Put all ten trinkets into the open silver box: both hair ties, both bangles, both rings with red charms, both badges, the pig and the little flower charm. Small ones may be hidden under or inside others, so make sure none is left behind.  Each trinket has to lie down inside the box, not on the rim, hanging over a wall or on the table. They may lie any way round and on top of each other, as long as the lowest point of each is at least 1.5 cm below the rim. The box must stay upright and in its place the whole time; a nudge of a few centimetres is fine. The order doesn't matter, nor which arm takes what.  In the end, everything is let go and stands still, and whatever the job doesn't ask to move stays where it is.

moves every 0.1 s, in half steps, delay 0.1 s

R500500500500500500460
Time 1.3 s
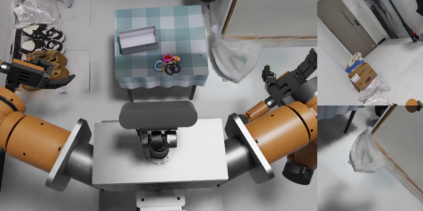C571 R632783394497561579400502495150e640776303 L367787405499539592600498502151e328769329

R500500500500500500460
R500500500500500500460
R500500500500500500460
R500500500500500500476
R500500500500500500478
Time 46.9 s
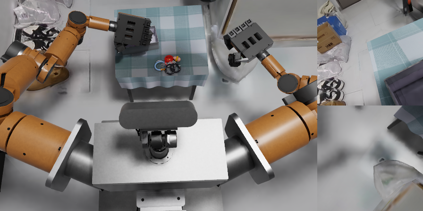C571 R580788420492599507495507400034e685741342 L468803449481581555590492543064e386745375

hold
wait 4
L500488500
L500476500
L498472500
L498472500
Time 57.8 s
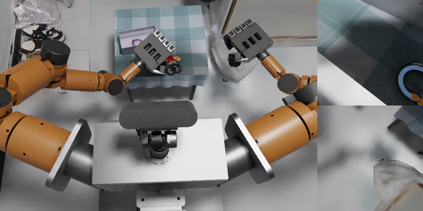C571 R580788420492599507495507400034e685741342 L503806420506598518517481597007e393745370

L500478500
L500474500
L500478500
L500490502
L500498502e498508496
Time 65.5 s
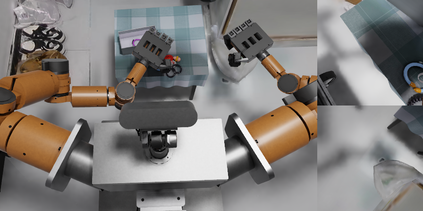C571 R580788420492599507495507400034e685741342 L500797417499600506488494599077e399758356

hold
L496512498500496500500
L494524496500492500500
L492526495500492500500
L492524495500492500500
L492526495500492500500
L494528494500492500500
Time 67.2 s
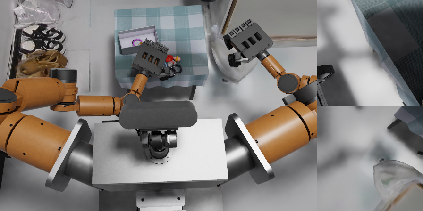C571 R580788420492599507495507400034e685741342 L496814415498600505475495597075e404761348

L498502504502500500495
L500504504500498500495
L500504502500500500495
L500504500500500500495
L500502500500500500495
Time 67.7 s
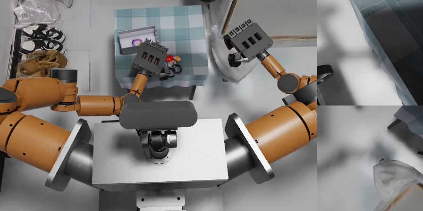C571 R580788420492599507495507400034e685741342 L496815415498600505475494597062e405760348

hold
hold
hold
L492496499
L482492497
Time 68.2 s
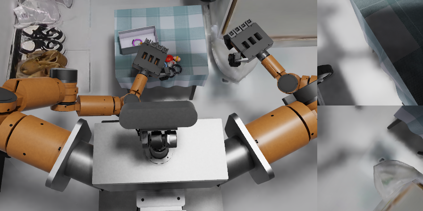C571 R580788420492599507495507400034e685741342 L496815415498600505475494597057e404761348

L476496498
L474500498
L478500498
L478500498
L474502496
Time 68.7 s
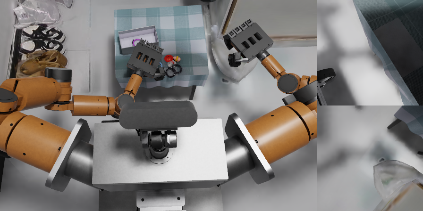C571 R580788420492599507495507400034e685741342 L490814415498600505475494597057e398763350

L478502498
L478500498
L474500496
L480500497
L484494499
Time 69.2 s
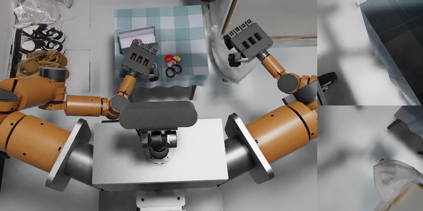C571 R580788420492599507495507400034e685741342 L484814414498600505475494597057e391764351

L484486499
L490484499
L498482498
L500482500
L500482502
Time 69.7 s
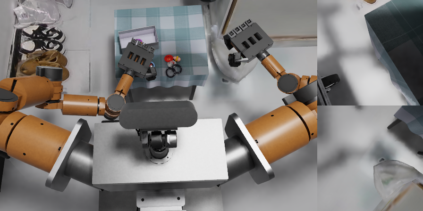C571 R580788420492599507495507400034e685741342 L481810413498600505475494597057e388765352

L500478500
L500474500
L500482500
L502482502
L500474502
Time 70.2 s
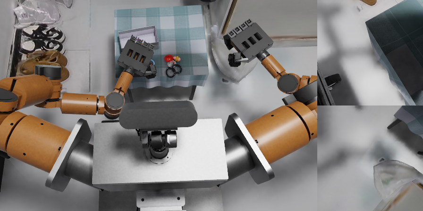C571 R580788420492599507495507400034e685741342 L481805413498600505475494597057e387764354

L500476500
L502490500
hold
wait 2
L500498502e500500500
L504498506502502500500e498498502
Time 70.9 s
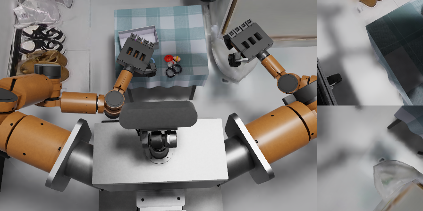C571 R580788420492599507495507400034e685741342 L481801413498600505475494597057e387763354

L509496511502506502500e498498504
L513492517504510504500e497496508
L518488523506512504500e495494510
L518488529506514506500e495492512
L520486533507516508500e493492515
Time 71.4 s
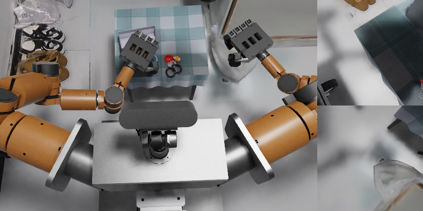C571 R580788420492599507495507400034e685741342 L485800417496600509484490598057e387762356

L520484535509520507500e493490515
L521482537509522509500e489490517
L519484539509522511500e493486519
L519482539511522511500e491486521
L513482539511524513500e491484521
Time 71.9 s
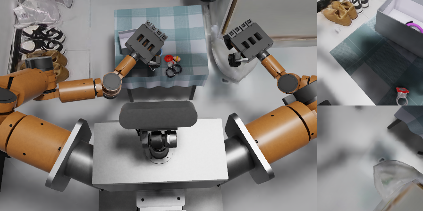C571 R580788420492599507495507400034e685741342 L491795426490598518506482598057e385759361

L509484539509526515500e489484521
L505484540511526517500e489482521
L501484538511526517500e490480523
L494486536509526517500e490480523
L488488535509526519500e489480521
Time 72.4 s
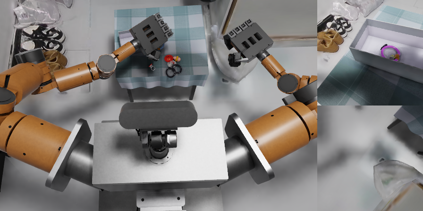C571 R580788420492599507495507400034e685741342 L493792436482593531534476591058e382755366

L482490531509524519500e489478521
L478490530507524520500e489478521
L474492526505524520500e488474525
L466492526505524522500e487476521
L461492523503522520500e489478519
